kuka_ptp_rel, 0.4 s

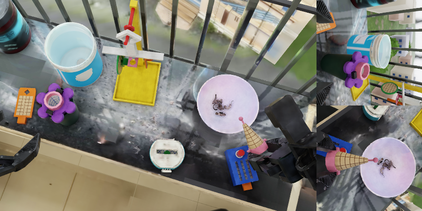R joints -33 -85 65 -142 -105 35 -47, 250 -221 93, 28 14 -95, 36 -93 -4, 39. L joints -7 76 -49 -94 60 -19 -20, 436 290 99, 64 -64 -43, -68 -73 8, 103. Camera 174 34 891, 28 -6 -96, -21 -98 0

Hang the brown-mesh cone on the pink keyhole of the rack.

R: PTP_REL {A1 3.46, A2 5.68, A3 2.59, A4 -1.73, A5 13.09, A6 -8.02, A7 -1.98}
R: GRIP(0.0)
L: PTP_REL {A1 -0.27, A2 4.42, A3 0.13, A4 -7.99, A5 3.78, A6 9.49, A7 10.67}
L: GRIP(102.4)
